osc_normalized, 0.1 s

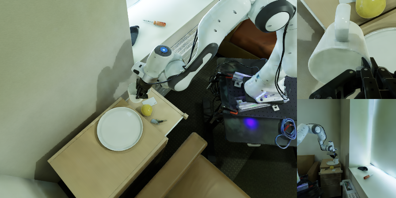R 696 140 344, 33 16 -93, -36 93 3, 7. Camera 602 620 1266, 3 -45 -89, -100 -8 0

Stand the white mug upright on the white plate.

[0.028, 0.075, -0.006, -0.006, 0.000, 0.033, 1.00]
